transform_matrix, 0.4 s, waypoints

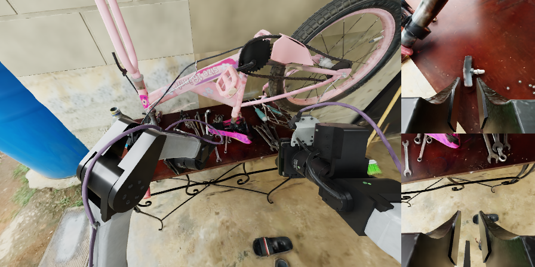R 343 -190 150, 81 12 -57, 15 -99 0, 26. L 385 205 19, 33 82 -47, 93 -37 0, 24. Camera 54 -2 558, 68 14 -72, 13 -99 -7
right matrix: 0.568 0.149 0.809 0.343 0.086 -0.989 0.122 -0.190 0.818 0.001 -0.575 0.150; gripper: 0.026
left matrix: 0.168 0.929 0.330 0.385 0.434 -0.370 0.821 0.205 0.885 0.005 -0.465 0.019; gripper: 0.024

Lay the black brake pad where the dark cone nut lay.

right matrix: 0.532 0.178 0.828 0.348 0.096 -0.984 0.150 -0.178 0.841 -0.001 -0.540 0.154
left matrix: 0.203 0.917 0.343 0.381 0.463 -0.399 0.792 0.206 0.863 -0.002 -0.506 0.062; gripper: 0.025
